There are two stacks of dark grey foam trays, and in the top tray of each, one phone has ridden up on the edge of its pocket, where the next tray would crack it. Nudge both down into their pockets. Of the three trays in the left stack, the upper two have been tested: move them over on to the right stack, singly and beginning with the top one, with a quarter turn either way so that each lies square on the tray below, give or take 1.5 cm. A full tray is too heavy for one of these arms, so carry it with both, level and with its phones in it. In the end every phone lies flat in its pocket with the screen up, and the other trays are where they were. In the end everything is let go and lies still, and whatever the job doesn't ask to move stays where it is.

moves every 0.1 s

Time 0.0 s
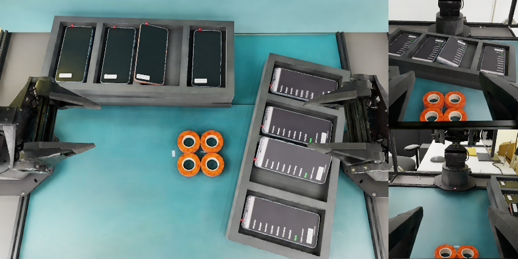C572 R543599286400498500500494600061 L460602285600508501501499400062

R498503502501501498500 L503501503501499502500
R497507505501502495500 L505502506502498504500
R494516511502504489500 L511505513505496509495
R491522517503506484500 L516504521507494513495
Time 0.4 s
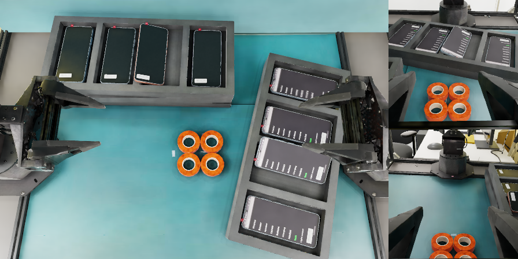C572 R543604287400507502502491600061 L462605287599517504503502400059

R490523522504508481493 L518505526509493516494
R491523525504508480493 L519505529509493517500
R494523525503508480493 L517506531508494518494
R497523525502507480500 L515507532507494519495
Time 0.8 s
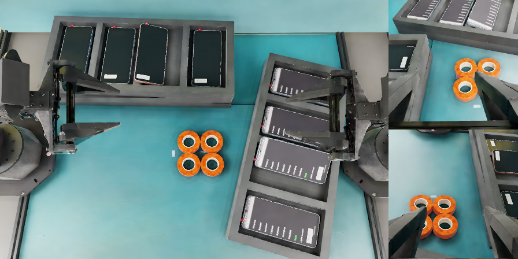C572 R540614295406532512507485599053 L467610296591538514509514401052

R500523524502507480494 L513506533505494518494
R502523524500507479500 L511507533505494518500
R505522522498507479495 L508507534505495518495
R507521522497507480500 L507507535504496519500
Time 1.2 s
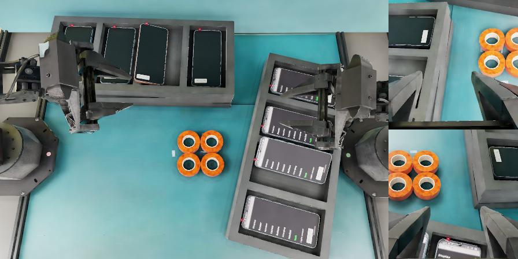C572 R542624303420557519510482598047 L470615307578559522510522403046

R509519519495506480494 L504507536503497519494
R511519517493506480495 L502507536502497519495
R512517514491506481494 L499506535501497518494
R513516512491506482500 L497506535500497519500
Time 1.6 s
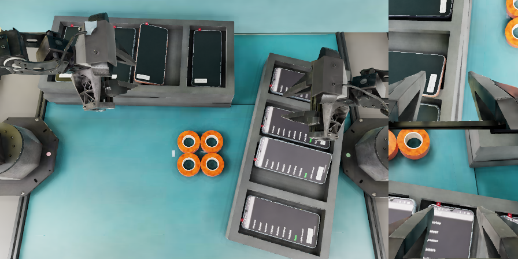C572 R547633308439577518511487598039 L470621319559577524507525403039

R514514509490506482500 L495506535499498518500
R515512507489505482500 L493506535498498518500
R516510504487504483500 L490506535497499518500
R516507503486504484500 L489504535496499518500
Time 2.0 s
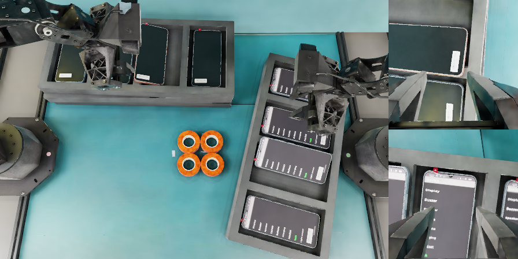C572 R553640309460591508514497599039 L467627331537590521502522402038

R515504500485503485500 L487504534495499517500
R513502498484503486500 L485504533494499517500
R512499496483503488500 L483503530493500515500
R510497496485502490500 L484501527493500513500
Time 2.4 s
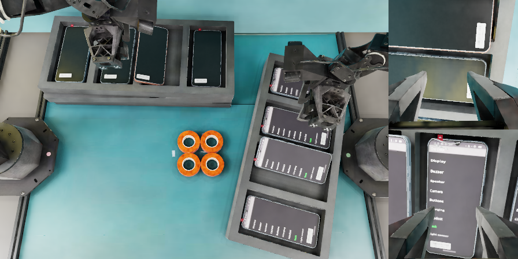C572 R559643308478597491517513598039 L461632341516598512498513401038

R507495497488502493500 L487497521495500509500
R504494497490501495500 L490496517496500507500
R503493498491501496500 L491495514497501505500
R502493499492501497500 L492494513497500504500
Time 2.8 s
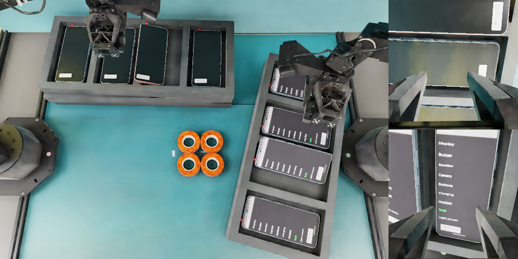C572 R562643307487597478520524595039 L457634346505600505497505400038

R501493499494501498500 L493493512498500503500
R500493500495501499500 L495493510498500502500
R499494500496501500500 L496492508
R500494501496501500500 L495492508499500501500
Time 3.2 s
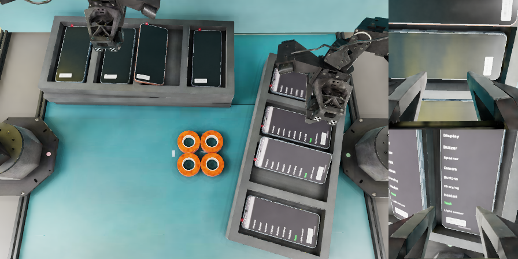C572 R563642306490596472521529593039 L455635348500600501497501400038

R500493500496501500500 L495492508499500502500
R499493500496500500500 L495492508499500501500
R498494501 L497491506
R498495502 L499490505
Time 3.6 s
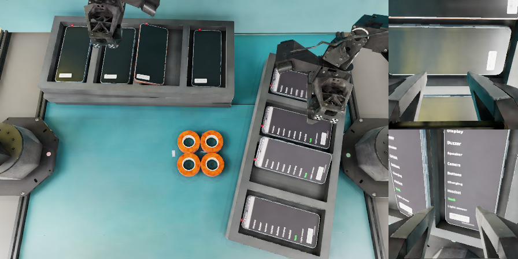C572 R563642305492595469521532592039 L453636350497600498497498400038

R497494502 L501490503
R498495502 L501490503
R497495502 L501490503
R498496502 L501490503
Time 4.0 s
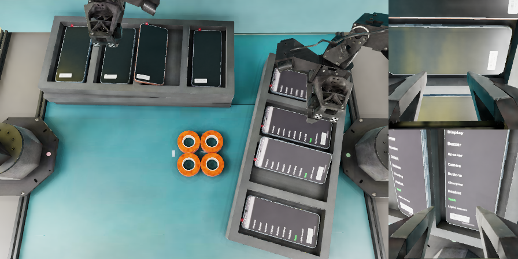C572 R563641306491594468521533592039 L453635350497600498497498400038

R499497501 L500492502
R499498500 L500493501
L500493500
L500495500
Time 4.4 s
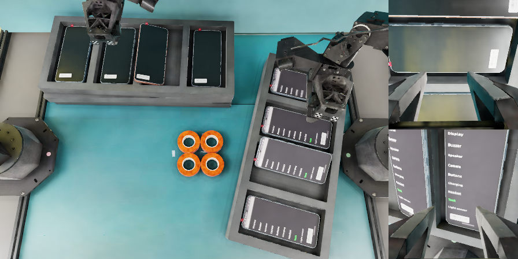C572 R563641306491594468521533592039 L453634350498600499497499400038

L500498500
hold
hold
hold
R500504498500501500468 L500508500
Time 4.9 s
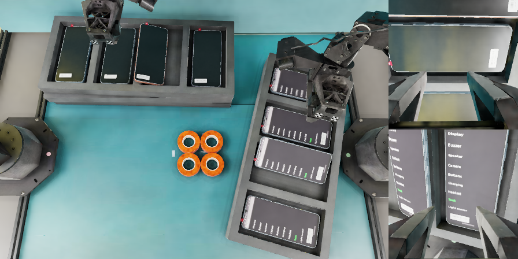C572 R563641306490594469521533592032 L454633350499600500497500400038

R500509495500501500468 L500515500500501501500
R501519488499501499482 L502530499
R502526483 L502539498
R502526482499501498500 L503540496
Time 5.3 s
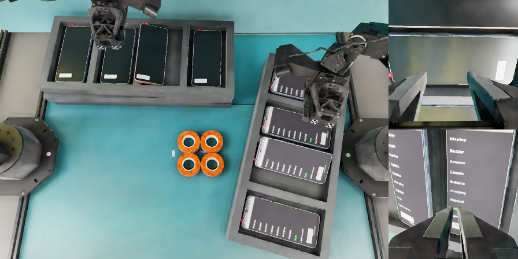C572 R562645303489594469522533592003 L455640352500600501497501400038

R502524483 L505531495
R502522483 L506522494498501502500
R503519484 L506517494
R503517486 L505514494
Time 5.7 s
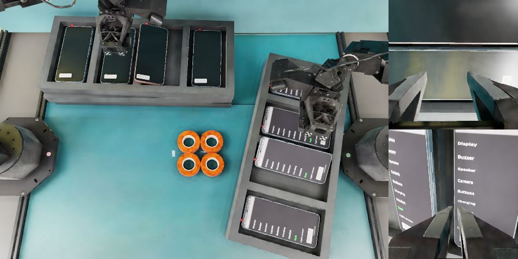C572 R561651299488594469523533592003 L457645352500600501496501400038

R504515488 L505513494
R504513490 L505511495
R504511490 L504509495
R504511490 L503507496
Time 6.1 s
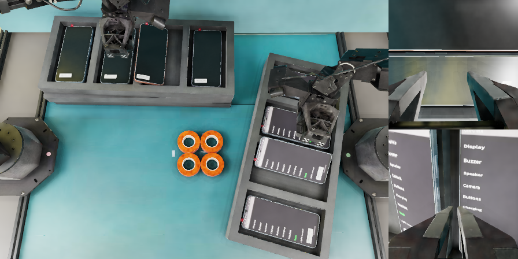C572 R560653297488594469523533592003 L457647351499600500496500400038

R504510489 L502507495
R504509490 L502506496
R505508492 L502506496
R505507494 L502506496
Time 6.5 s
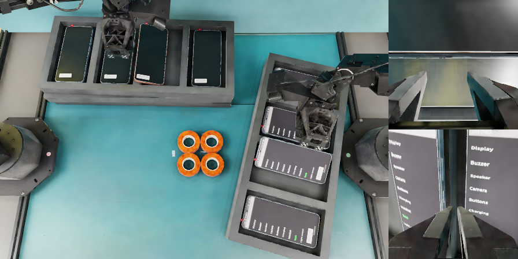C572 R560654295488594469523533592003 L458647351499600500496500400038

R506507495 L502504497
R505506496 L501503498
R506506496 L500502499
R506506496
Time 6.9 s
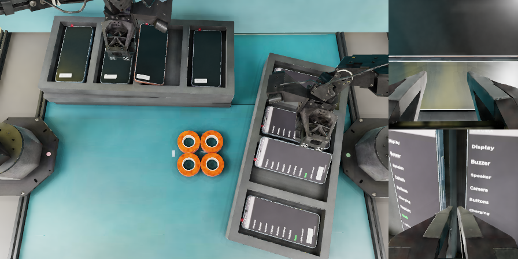C572 R560655295489594469523533591003 L458648350498600500496500400038

R504504497
R502503498
R501502499
hold
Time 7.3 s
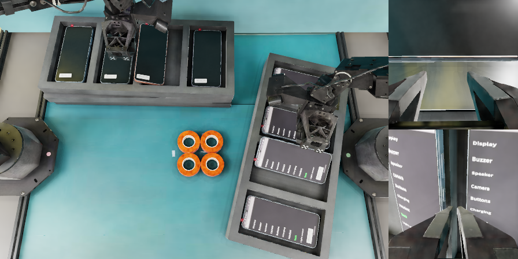C572 R561656294490594468523533591003 L458648350498600500496500400038

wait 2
R500500499 L501501500
R499500497 L502501500
R498501493 L506501500
R498502490 L510500500
R497502489 L514500501
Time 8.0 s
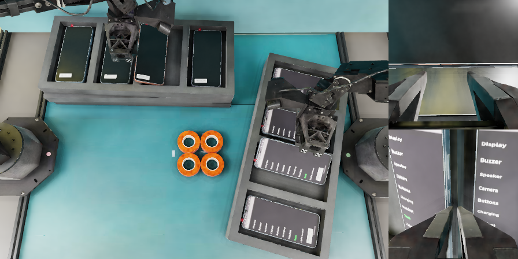C572 R560656292490594468524533591003 L460649350498600499496499400038

R497501489 L514499501
R497501490 L512498502
R498500491 L512497501
R498500491 L512498501
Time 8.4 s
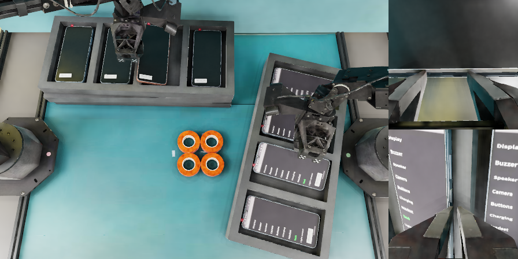C572 R560657288490594468524533591003 L462649350497600499496499400038

R498500491 L513498500
R498499492 L512498500
R498499495 L511498500
R499500497 L508498500
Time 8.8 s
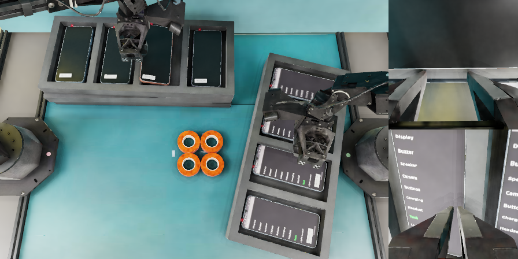C572 R559657286491594468524533591003 L464649350497600499497499400038

L507498499
L507498500
L507498500
L507498500
L507498499
L507498500
L507498499
L507498499
L507498499
L507498500
L507497499
L507496499
L508496499
L509496499
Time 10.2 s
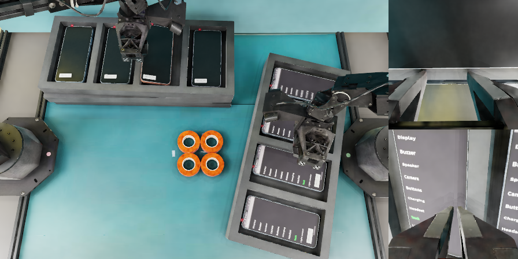C572 R559657286490594468523533591003 L465649350497600499497499400038

L507496499
L506496500
L503496502
L503496502
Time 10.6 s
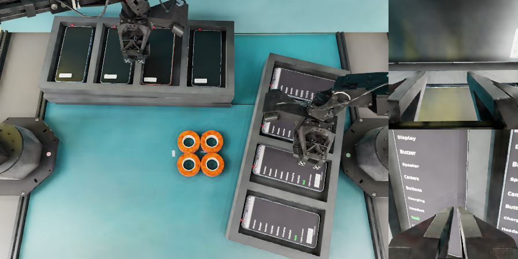C572 R559657286490594468523533591003 L466649349497600499496499400038

L503496502
L502497502
L501498501
hold
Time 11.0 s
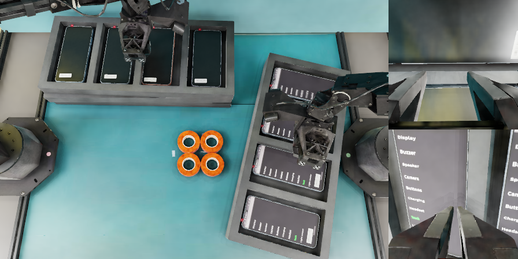C572 R559657286490594468523533591003 L466649350498600499496499400038

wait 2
R500493500 L500493500
R499485501500499500500 L500486500501499500500
R495475505502492500500 L499481500503493497500
R490468509504485501500 L499478499506487494500
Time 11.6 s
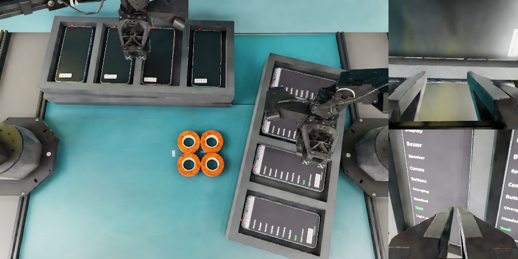C572 R559652286493595469519532593003 L467645350499600501502501400038

R483468518506481501534 L495477497508483492500
R478471524507479500534 L491481493507482493500
R474478529507479500521 L487486490507482493500
R472482532507479499500 L484489488507482493500
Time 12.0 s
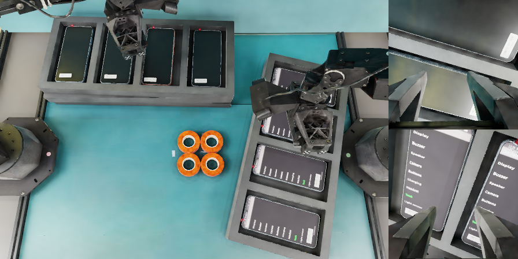C572 R553643293501597475494525597036 L464638348507599510527508404038

R480489523505487500500 L488494491505489495500
R480490525505488500500 L488497491506489496500
R476489529505484500500 L485500489506486495500
R481492523504489500500 L489500491505490496500
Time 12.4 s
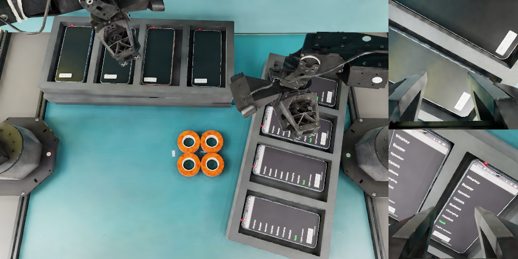C572 R546640301506598482476519595036 L461637345512598518544512411038

R480492525504488500500 L487501492505489496500
R476491530505484500500 L484502490506486495500
R481492524504489500500 L488502492505490497500
R480492526505488500500 L488502491505490496500
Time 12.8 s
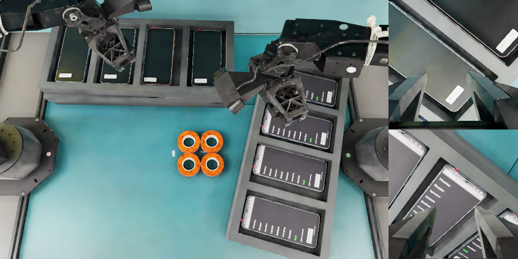C572 R539638308510599488460515591036 L457636343514595526558513420038

R476492530506484500500 L484505489506486496500
R481494524504489501500 L487504492505490497500
R480494526504488501500 L487504491505490497500
R476493531506485501500 L484505490506486496500
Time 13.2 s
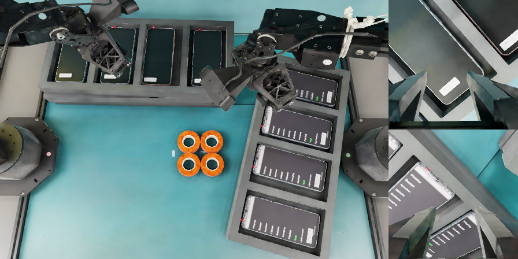C572 R532637316512599495444510582036 L453636340515593534573513433038

R481494525505489501500 L487505492504490498500
R481494526505488500500 L487505492505490498500
R477493531506484500500 L484506491506486496500
R482494525504489501500 L487505493505491498500
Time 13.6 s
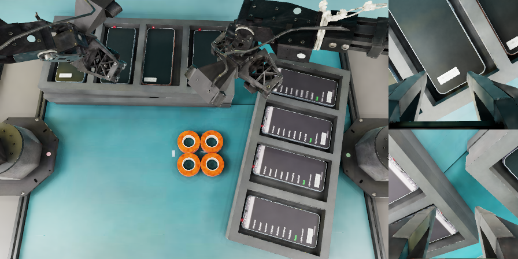C572 R525636323513599503430507571036 L449636337514590542584512447038

R481494527505489501500 L487505492505491498500
R477495532506485501500 L484506491506486497500
R482495525504489501500 L487506493505491499500
R481494527505488501500 L486507492505491499500
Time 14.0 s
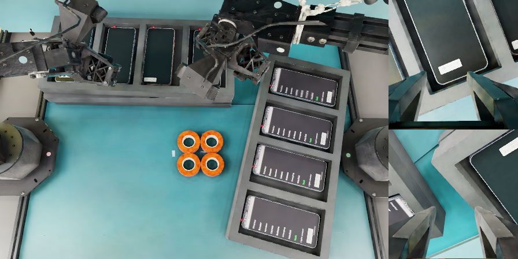C572 R519636331512599510419504559036 L446635335513586549592508461038

R477494532506484501500 L482507492506486498500
R483495525505489501500 L486506493505491499500
R482494527505489501500 L486506493505490499500
R478494532506485501500 L482507492506486498500
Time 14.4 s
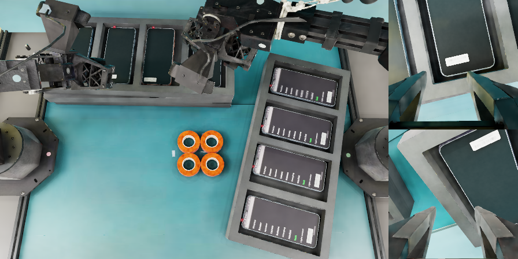C572 R512637338511598518410502543036 L442635332510583556598503479038

R483494526505489501500 L485507493505490500500
R482494528505488501500 L486507493505491501500
R477494532506484501500 L483507494506488500500
R483494526505489502500 L486507495505492501500
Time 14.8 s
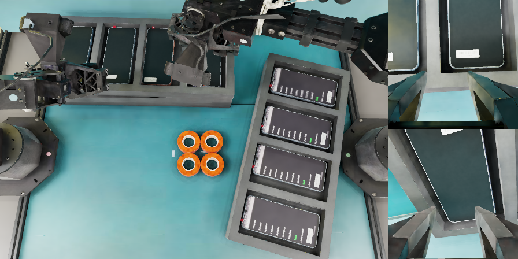C572 R505637346508597524403502526036 L438636329505579561600498494038

R483494528506489502500 L487506495504497503500
R480493531506486502500 L486506495503499503500
R483494527505489502500 L488506496502499504500
R486492525505492502500 L491505499501500504500
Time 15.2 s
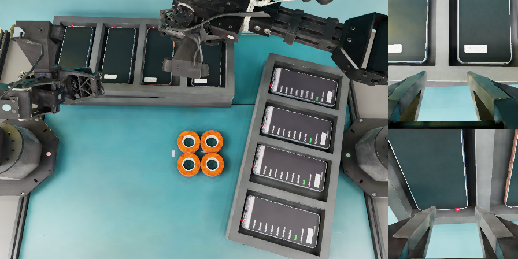C572 R499638353504595529401501511036 L435636327504578562600497497038

R487491523504493502500 L493506501501501504500
R487492521504494502500 L495506501501501504500
R490491520504496502500 L495506501501501504500
R492490518503496502500 L495506502501501504500
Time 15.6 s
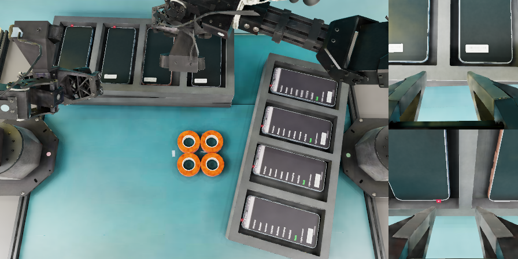C572 R494639357502595532400501502036 L435636327504578562600497497038

R494490515502498502500 L495506502501501504500
R496489514 L497505501501501504500
R496490514 L498503501
R496489514 L498502501
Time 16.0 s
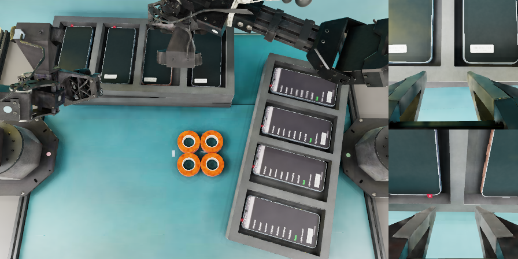C572 R492639360501594533400501501036 L434637327502578563600500497038

R496490514
R498489511
R500488509502501502500
R501489507
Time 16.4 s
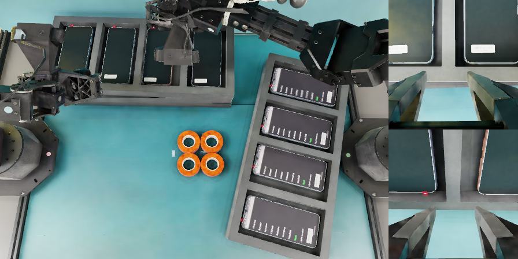C572 R491640361501594533400501501036 L434637327502578563600501496038

R501488507
R501489506
R501488506
R501490506
R501491504
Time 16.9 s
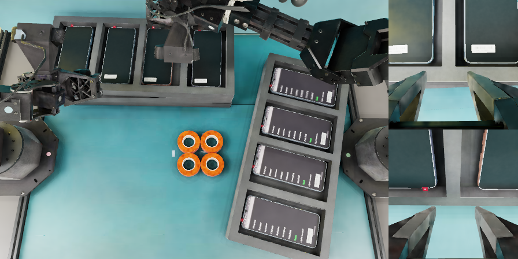C572 R491639363501594534400500501036 L433637327502578563600501496038

R500493502
R500495501
R500494500
R500496500
R500496500
R500497500
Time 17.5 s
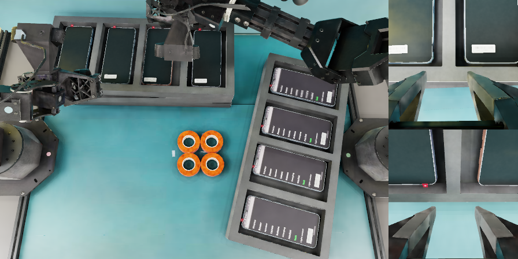C572 R492638363500594534400500501036 L433637327502578563600501496038

R500497500
hold
hold
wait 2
R500506502 L501506504
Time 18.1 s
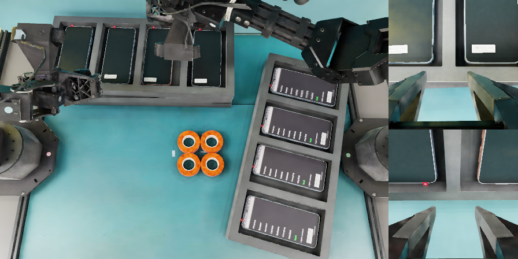C572 R491637363500594534400499501036 L434638327502578563600501496038

R501513505 L501512507
R503523507 L501518513
R504527508 L500519515
R504527507 L499517514
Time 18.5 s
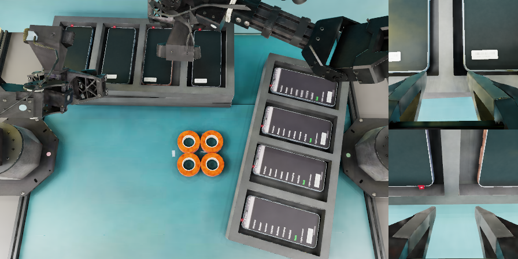C572 R491641366498594535400498501036 L434643331502578563600502495038

R504524505 L499514512
R504524503499502498500 L500511510
R503521501499502498500 L500507507
R503522501498501498500 L499506506
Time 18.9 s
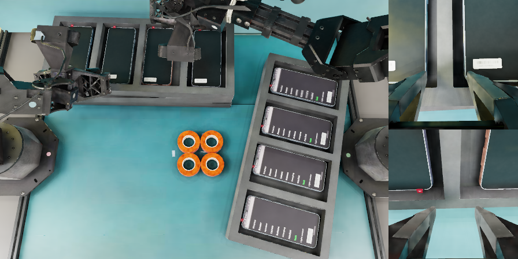C572 R491644367497593536400497501036 L435647334502578563600502495038

R503523501498501497500 L498506506
R504524502498501497500 L498506507
R503526501498501497500 L498507507
R503527501498501497500 L499506506
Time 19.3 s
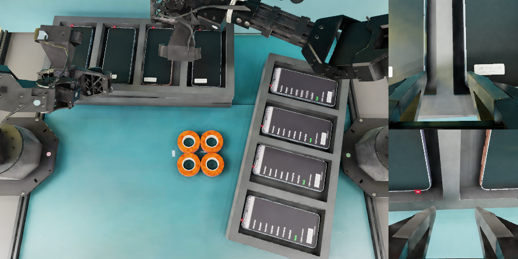C572 R491645369497593536400496502036 L435649336502577563600502495038

R504526500498501496500 L498504504
R504522499498500496500 L499501502
R504521498498501496500 L498500502
R504520498498501497500 L498501501
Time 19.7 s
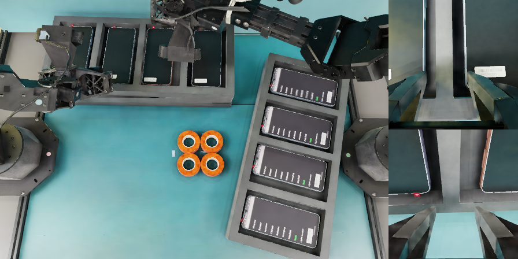C572 R491646369497593536400496502036 L435650336502577563600502495038

R504521498498501497500 L498501501
R504520498498500497500
R503514499498500497500
R502509499
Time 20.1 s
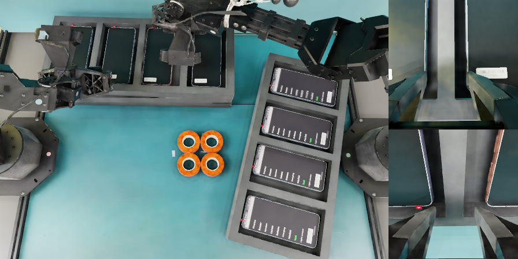C572 R492651368500594535400499502036 L434650336502577563600501496038

R501504500
hold
hold
hold
hold
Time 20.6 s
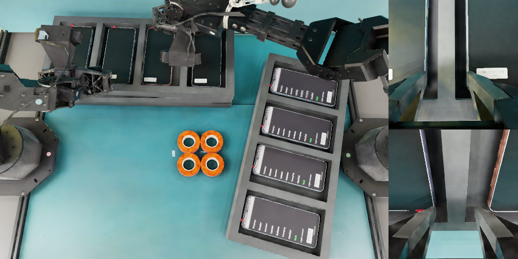C572 R493651368500594534400500502036 L434650336502577563600501496038

R499498500
hold
hold
R499500500500500501464 L500500500500500499461
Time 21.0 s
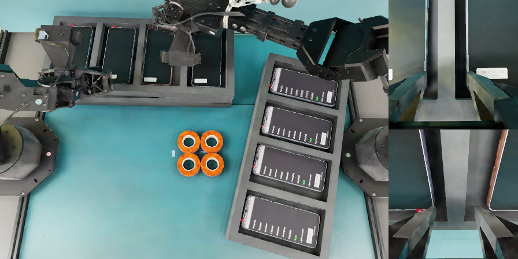C572 R492651368500594534400500502029 L434650336502577563600501496031

R500500500500500501464 L501500500500500499461
R500500500500500500478 L501500500500500500476
R501501500500500500485 L500499500500500500484
R501500500500500500485 L501499500500500500484
R501500500500500500485 L501499500500500500484
R501495500 L501495500
R500490500501500500490 L500491500501500500490
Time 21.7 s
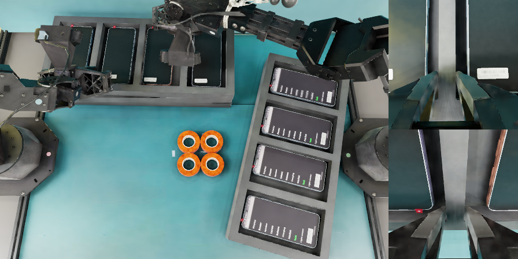C572 R492651368500594534400499502016 L434650336501578563600501496016

R500483500502500500490 L500486500
R500477500 L501481501503500499490
R501476502 L502480502503500499490
R502476503 L502481503
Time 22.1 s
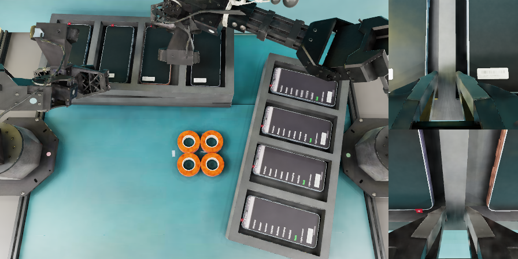C572 R492648368500594534400499503016 L433647336501577563600502496016

R502480504 L503485503
R502484503 L503488502
R502486503 L503491502
R502486503 L503491503
